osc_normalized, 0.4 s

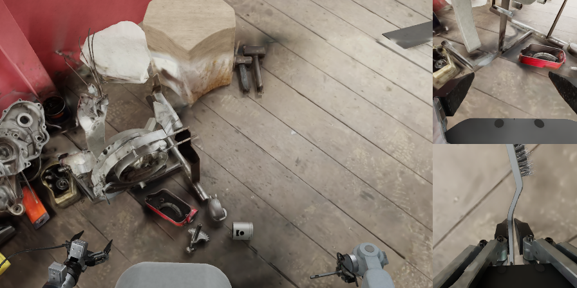R 229 -517 45, 0 0 -100, -98 -20 0, 10. L 304 325 229, 80 -23 -56, -26 -96 1, 101. Camera 29 -44 1500, 44 -1 -90, 2 -100 2

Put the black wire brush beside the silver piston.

[0.041, 0.160, -0.005, 0.000, 0.000, 0.001, 1.00, 0.000, 0.000, 0.000, 0.000, 0.000, 0.000, -1.00]
